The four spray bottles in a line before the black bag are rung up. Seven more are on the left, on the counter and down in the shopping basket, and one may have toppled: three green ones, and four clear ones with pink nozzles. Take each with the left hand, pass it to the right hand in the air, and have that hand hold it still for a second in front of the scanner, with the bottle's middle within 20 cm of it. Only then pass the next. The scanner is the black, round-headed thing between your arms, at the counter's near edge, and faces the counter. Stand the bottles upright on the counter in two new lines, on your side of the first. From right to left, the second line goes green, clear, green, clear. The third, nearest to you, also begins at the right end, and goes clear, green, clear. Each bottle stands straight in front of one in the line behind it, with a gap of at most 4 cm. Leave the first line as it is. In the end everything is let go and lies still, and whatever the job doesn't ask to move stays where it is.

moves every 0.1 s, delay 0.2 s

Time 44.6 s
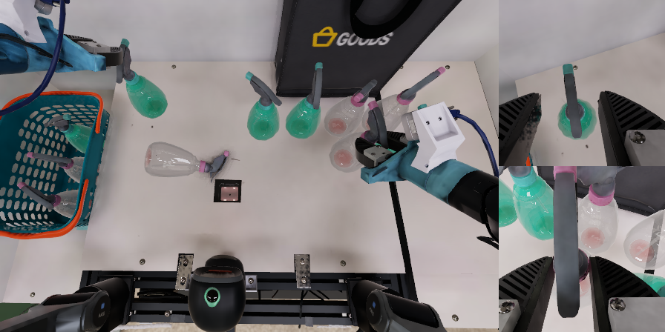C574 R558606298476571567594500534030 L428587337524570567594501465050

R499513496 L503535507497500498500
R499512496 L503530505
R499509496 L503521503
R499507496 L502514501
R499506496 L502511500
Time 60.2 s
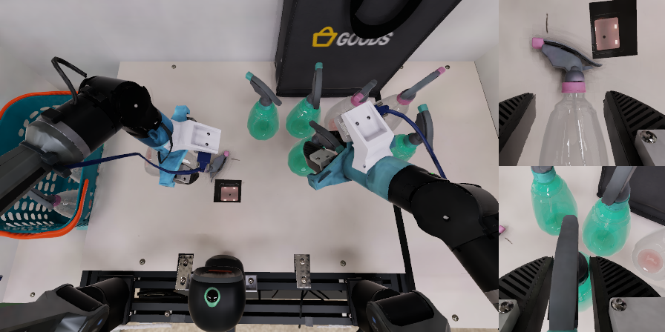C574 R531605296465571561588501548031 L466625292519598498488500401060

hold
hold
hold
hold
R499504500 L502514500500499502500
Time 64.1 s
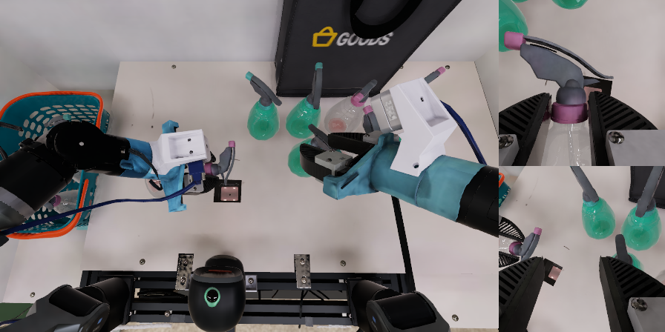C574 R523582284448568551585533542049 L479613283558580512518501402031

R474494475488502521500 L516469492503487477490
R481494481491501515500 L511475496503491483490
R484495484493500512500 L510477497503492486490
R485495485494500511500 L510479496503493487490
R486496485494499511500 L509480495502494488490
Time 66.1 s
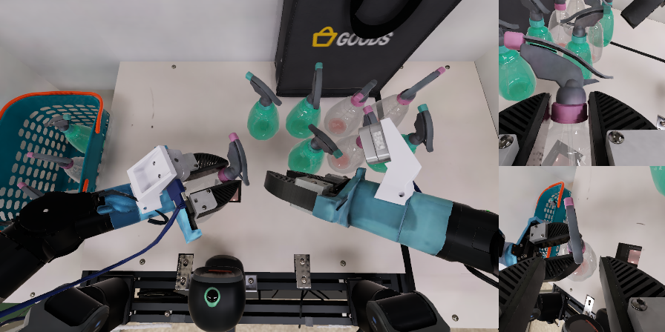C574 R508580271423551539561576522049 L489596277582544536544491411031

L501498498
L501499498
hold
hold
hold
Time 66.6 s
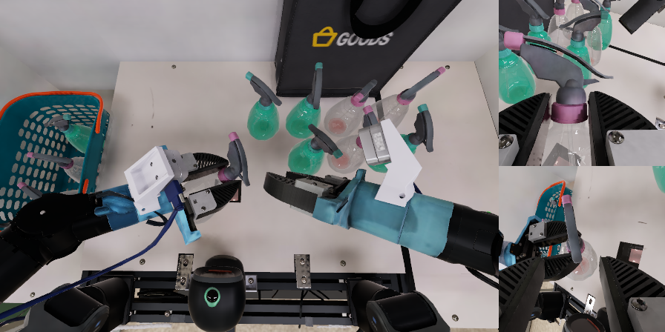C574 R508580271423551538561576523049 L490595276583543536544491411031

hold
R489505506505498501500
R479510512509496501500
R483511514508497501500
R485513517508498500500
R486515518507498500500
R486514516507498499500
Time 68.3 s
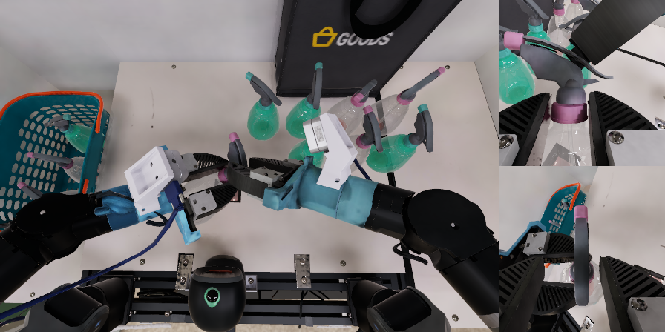C574 R493586277418543537556574538049 L490595276583543536544491410031

R500504507
R501503506502501499460
R501503506502501499460
R501502505501501499464
R500501502500500499483
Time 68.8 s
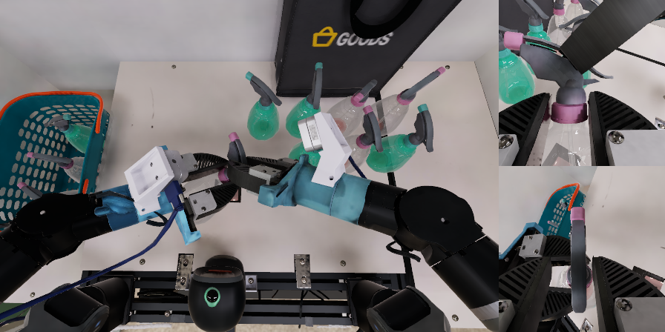C574 R492587279418543538556573538026 L490595276583543536544491411031

R500500500500500500488
R500500500500500500488
R500500500500500500488
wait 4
L500500500499500501532
L500500500499500501532
L500500500500500501527
L500498502500499500508
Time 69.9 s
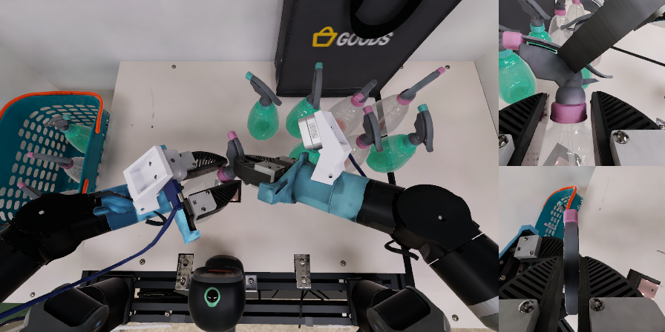C574 R493588280419543539557573538012 L490595276583543536544491411045

L499498502
L499498503
L499499503
L499499502
L499500502
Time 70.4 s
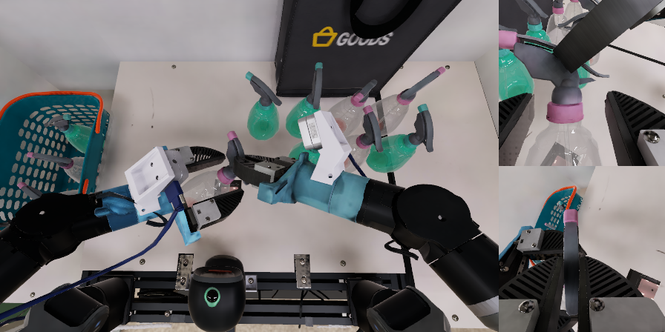C574 R493588280419543539557573538012 L490595276583543535543490410062

hold
L490497495
L481494488500501502500
L472489481
L468487476498503501500
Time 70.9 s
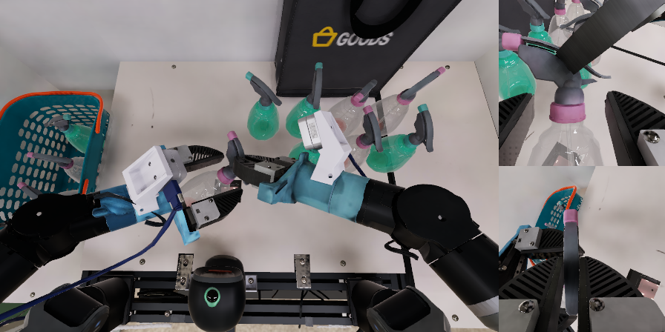C574 R493588280419543539557573538012 L488594276582543537544491411062

L468487474497503500500
L465497482495496501500
L462505490494489501500
L467510496494488502500
L467514499493486502500
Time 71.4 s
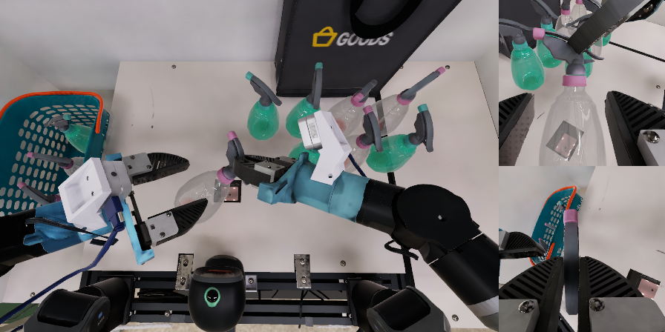C574 R493588280419543539557573538012 L474588271581544539547491412062

L465515500493484502500
L471514499493486502500
L470515499493486502500
L467516499492484503500
L472514498493487502500
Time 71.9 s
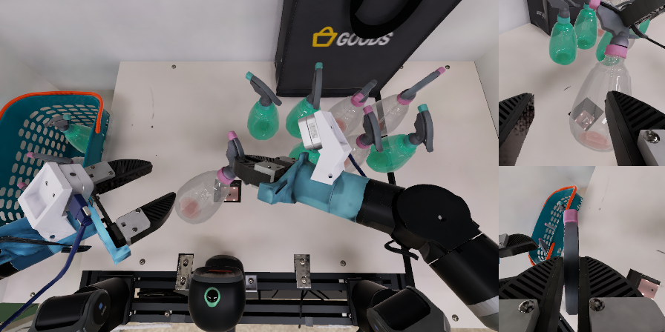C574 R493588280419543539557573538012 L459592272568550553566488426062

L471515498493486502500
L467516498493484502500
L473514498494487502500
R502502502503498497490 L471515498493486502500
R504503505505497494490 L468516498493485502500
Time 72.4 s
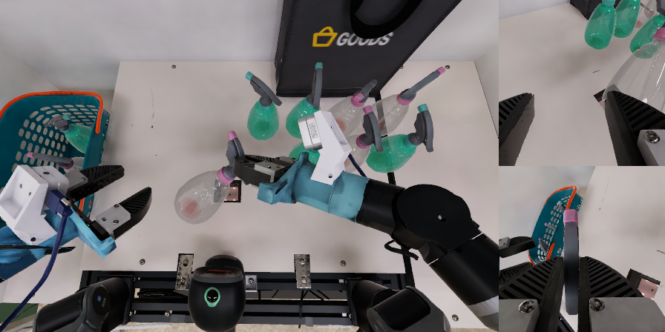C574 R493588280419543539557573538012 L445596274552557563582487444062

R504504504505496494490 L472514497493486502500
R506507506507494491490 L470515497493486502500
R507509507509492489490 L467515497493484502500
R506508506509492489490 L469513498494486502500
R507508506509492489490 L467514498494485502500
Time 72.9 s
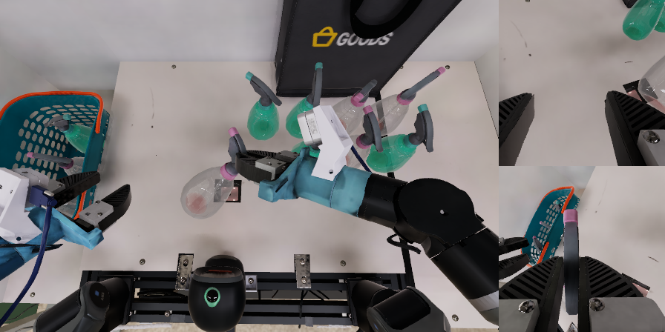C574 R494588282420546539560566545012 L432601274536564568592487464062

R508509507509492488490 L463515498494484502500
R508508506508493489490 L464515499494484502500
R508509507509492488490 L462516499494483501500
R508509507509492488490 L460516498494482501500
R508509507509492488490 L462515498494484501500
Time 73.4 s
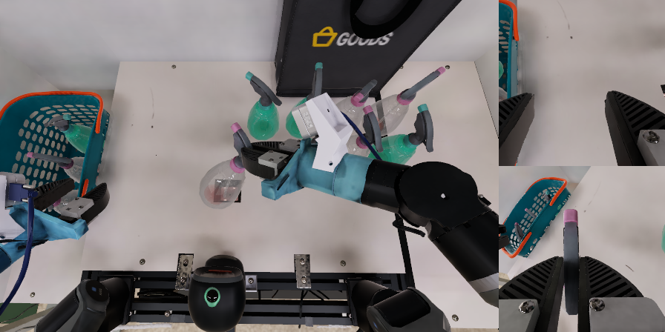C574 R496590285423551538563551558012 L418605273518570569598490485062

R509509508509492488490 L460516498494483501500
R509509508509492488490 L458516497494483501500
R509508508508492489490 L458515497495483502500
R509508508508492488490 L457514497495483502500
R509509508509492488490 L455514497495483502500
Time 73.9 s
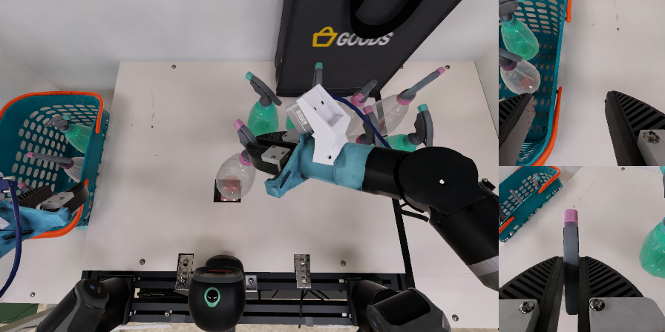C574 R499591289427557538563533570012 L403610273501575566599491508062

R509509508508492488490 L456513497495483502500
R509509507508492489490 L456513497495483502500
R509508507507493489490 L459513496496484502500
R508507506506494491490 L463512496496486502500
R507506505505495492490 L468510496497488501500
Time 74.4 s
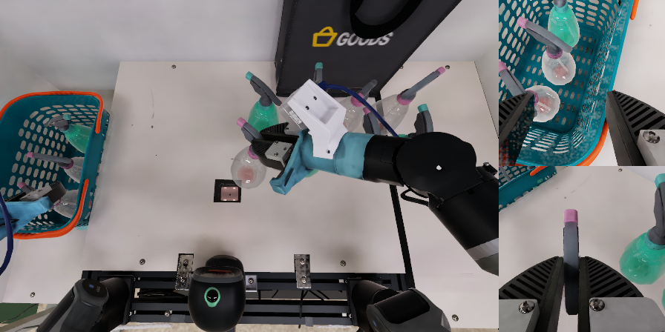C574 R501593292432563537558516580012 L386615272485579559595495531062

R506506503503497494490 L478506497498492501500
R505506503502497495490 L482506498498493501500
R505505503502497495490 L484506498498494501500
R505505503502497495490 L484506498498494501500
R505505502502498496490 L485505498499495501500
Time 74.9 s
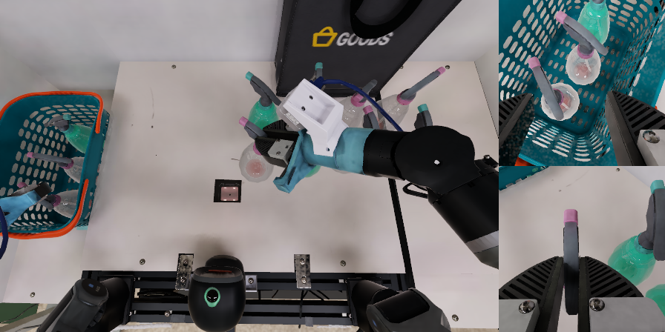C574 R503594294434565538555507583012 L377618271477581554590497543062

R505505502502498496490 L487505498499496500500
R505505502501498496490 L488505498499496500500
R505505503501498496490 L488504498499496500500
R504505503501499496490 L489504498499496501500
R504505501501499497490 L491503498499497501500
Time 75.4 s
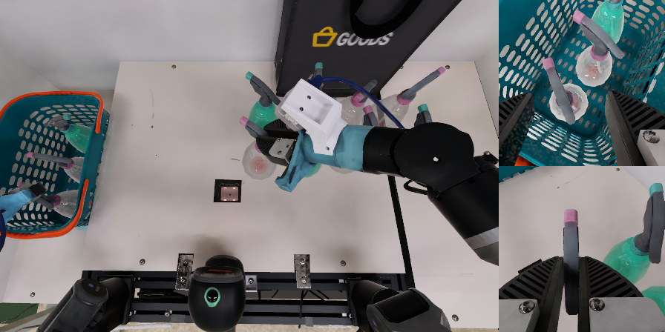C574 R503594294436566538553502585012 L372620271474582551588498548062

R503505501 L494503498
R502504501 L496503499
R502504500 L497502499
R502503500 L497502499
R502503500 L497502499
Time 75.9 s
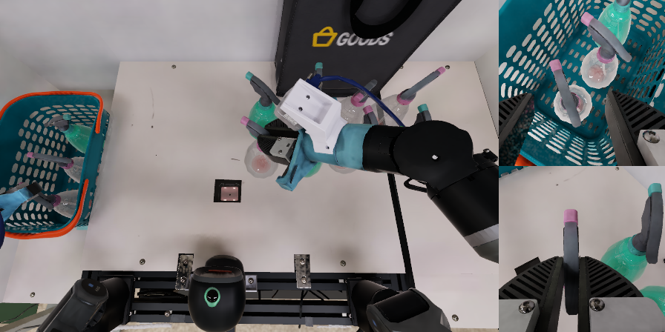C574 R504595295437567538552500586012 L370620270472582550587499550062

R502502500 L498502499
R501502500
hold
hold
hold
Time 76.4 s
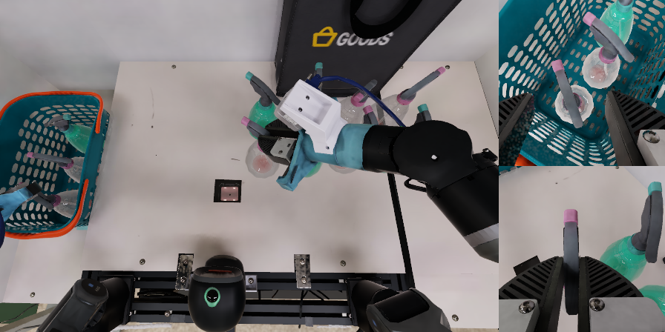C574 R504595295437568538551500586012 L370620270472582550586499551062

R502505501 L499512501
R503508501 L498521502
R503508502 L498524503
R501505502 L499522503
R500503502 L499518503
R499502502 L500516502500501500500
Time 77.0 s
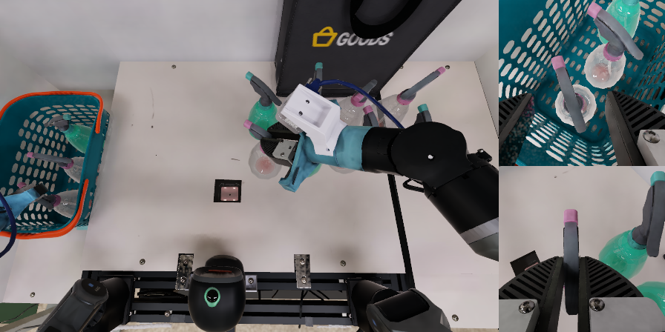C574 R505598295438569537551499586012 L368626271471582549586499551062

R499501502 L501513502
R499500501 L502510502
L502510501
L502510501
L503511501
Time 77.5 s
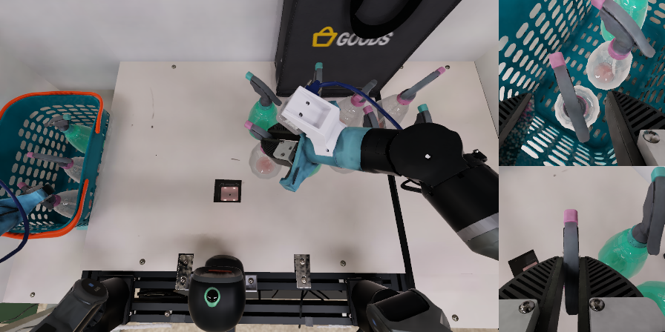C574 R506599295438569537551499586012 L367631271471582549586500551062

L503510502
L503507501
L503504500
L504502500
L505502500
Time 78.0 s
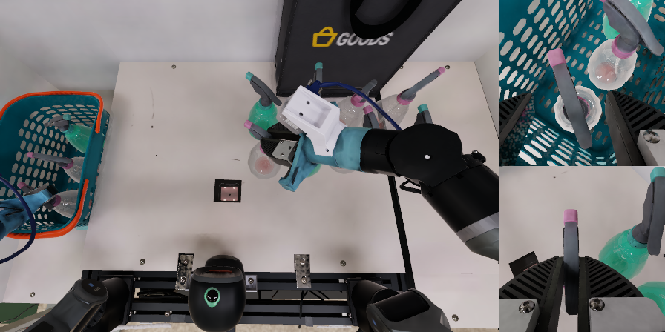C574 R505599295437568538551500586012 L367634272471582549586500551062

R500500500500500500520 L505502500500501499460
R500500500500500500520 L505502500500501499460
R500500500500500500516 L504502500500501499460
L502500501500501500471
L502500501500501500484
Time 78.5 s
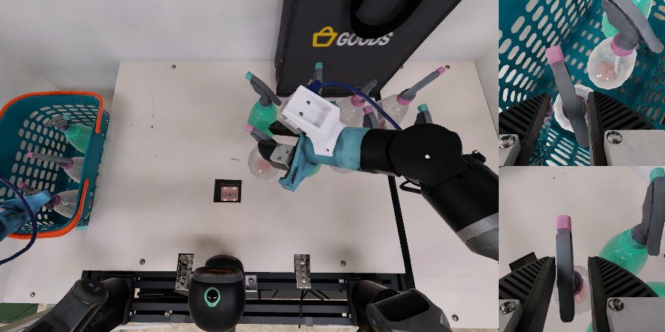C574 R505599295437568538552500586029 L367635272471582549586500551023

L501500501500500500489
L501500501500500500489
L501500501500500500489
hold
hold
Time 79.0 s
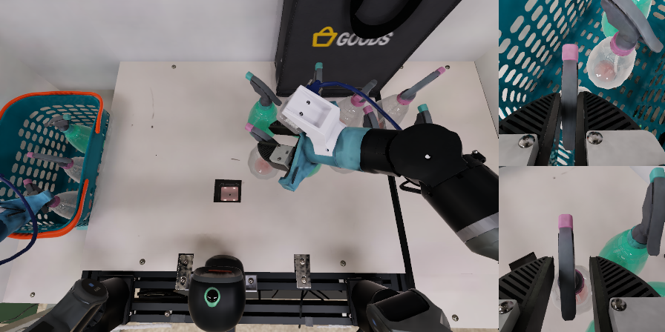C574 R505599295437568538552500586031 L367635272471582549586500551012

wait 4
R501492499503500503500 L500493499
R502484497505499505500 L499487498501499499490
R505473499507501509500 L496474494499498500490
R506465500507502512500 L493462491498497501490
R508458493509500515500 L503448495497502504490
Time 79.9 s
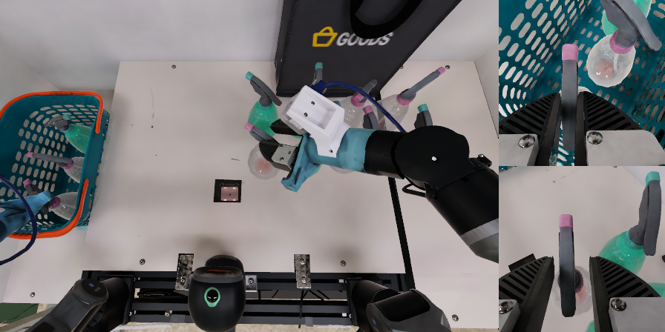C574 R506597296435565540552499585031 L368634271471583548586499552012

R508454485511497517500 L515440500498508507490
R502469471510491509500 L522444504499514508490
R495487463508488501500 L523452505499516508490
R492501460506487496500 L521459505500516508490
R492507461505487494528 L521460505500516509490
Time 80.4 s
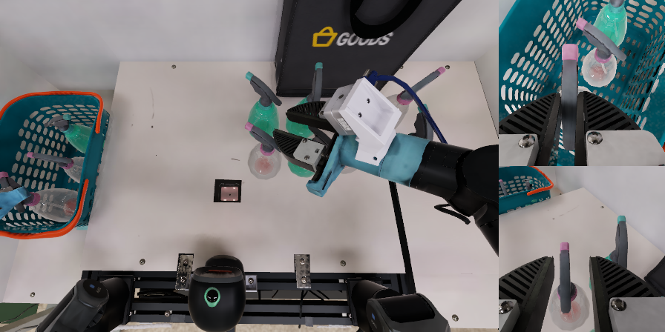C574 R510582293426547548553496585031 L373614271472582549590505544012

R492510463505487492528 L521458505500516510490
R493510466504487492516 L520460504500516510490
R493510466504488492500 L520459503500516510490
R493510466504488492500 L521459502500516510490
R494509467504488493500 L520460502501516510490
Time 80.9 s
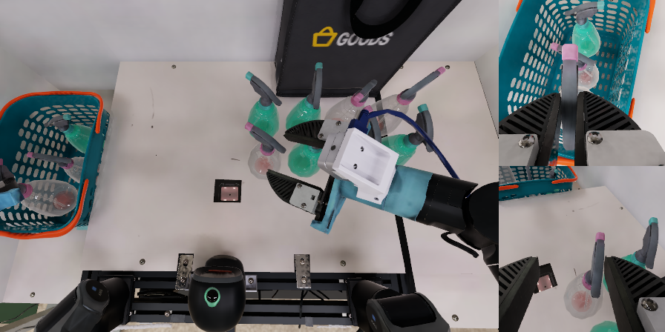C574 R509584281424550541540486591058 L382600273475580555596514524012

R495509469503488493500 L521460501501516510490
R495509469503488493500 L522459501501517511490
R495508472503490494500 L520463501501516510490
R496508474503491494500 L525468500501517509490
R497508475502491495500 L532472500501518507490
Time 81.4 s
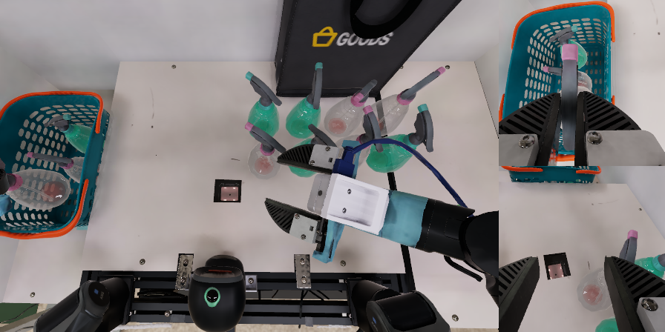C574 R507588270424555534526478594058 L392586274480577560597524502012

R498507479501493496500 L529477499501516506490
R498505485500495497500 L532484498501516504490
R498503490500496498500 L536491498501517503490
R499502492500497499500 L531494499501515502490
R499501493 L532496498501515501490
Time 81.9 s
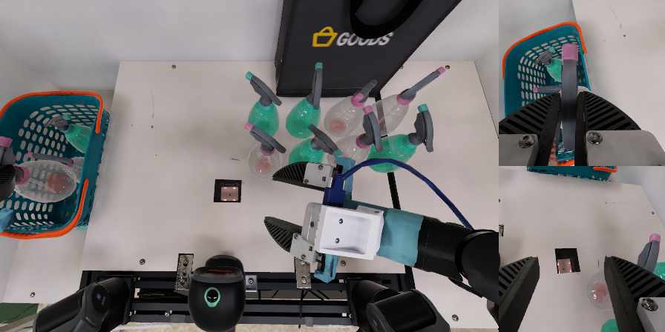C574 R506590264424558530518473595058 L405579274490576564593530478012

R499501493 L536499498501517500490
R499500494 L530500498501514500490
R499501495 L532501497501515500490
R500501496 L536502497501517500490
R500501498 L528500498501514500490
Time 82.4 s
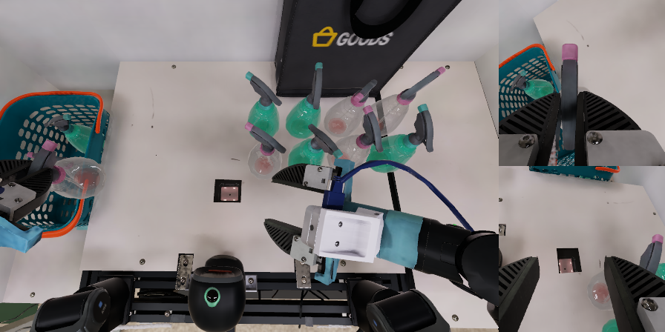C574 R506590263424558530517473595058 L420579274506577564585530457012

L529500498501514499490
L534499498502516499490
L530499499502515499490
L532499500502515499490
L535499500502516499490
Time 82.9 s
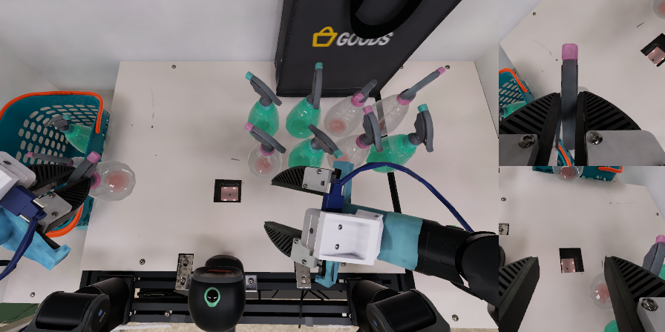C574 R506590263424558529516474595058 L434581271521578559573528437012

L532497501503514499490
L532500501502514499490
L535502501501516499490
L531501502501514499490
L535501501501515499490
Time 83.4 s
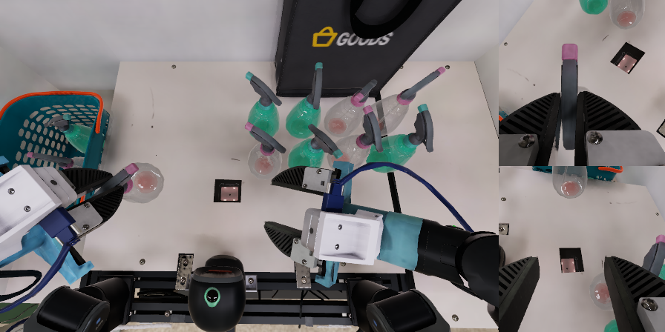C574 R506590263424558529516474595058 L447582269535577553558527423012

L540501500502517499490
L537500500502515499490
L539499500502515498490
L541499500502516498490
L539498500502515498490
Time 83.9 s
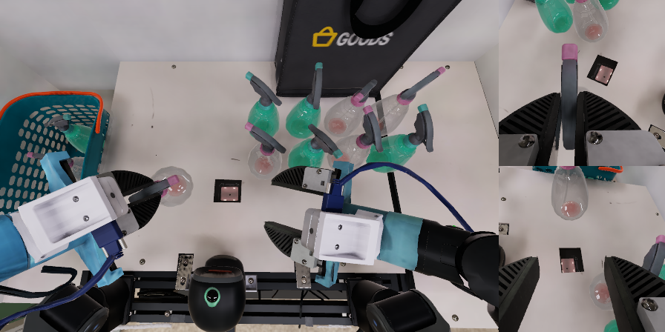C574 R506590263424558529516474595058 L461585267545578543540525412012

L539496501503515498490
L537496501503514498490
L535494501503513498490
L530494502503511498490
L520493503503506498490
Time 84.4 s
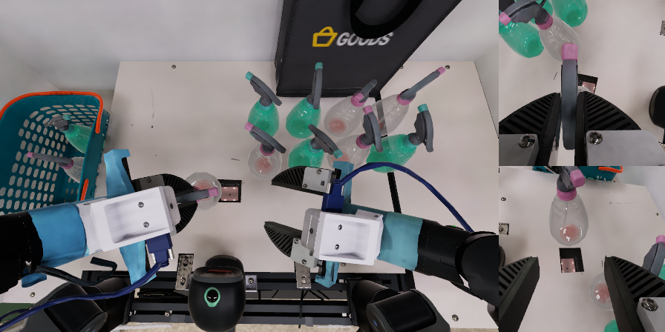C574 R506590263424558529516474595058 L475588265552580531521523405012

L517493503503505498490
L516493503503505498490
L516494504503505498490
L515494504503504497490
L514493503503504497490
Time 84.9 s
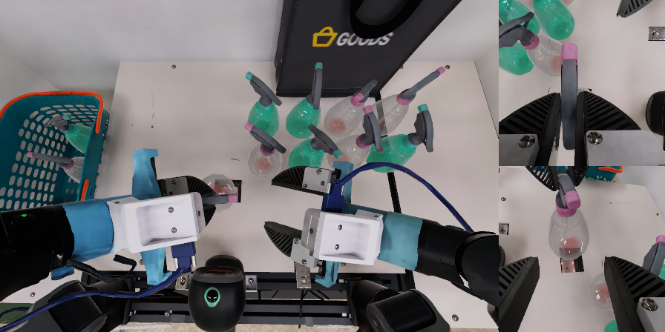C574 R506590263424558529516474595058 L482589264554580526512523403012

L514493503503504497490
L514493503502504498490
L513493504502503498490
L510493504503502498490
L507493504503501498490
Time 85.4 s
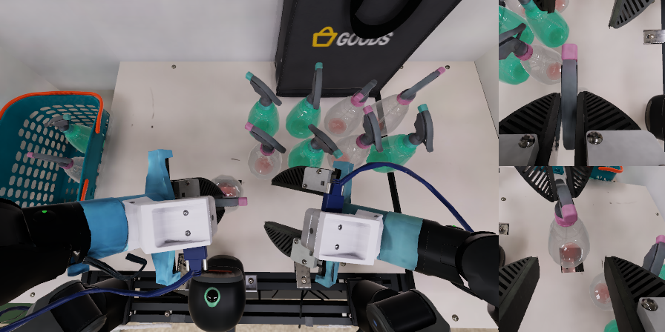C574 R506590263424558529516474595058 L485590263556580523507524403012

L505492505503501497490
L504493506502501498490
L504493506502500498490
L504493506502500498490
L503494505
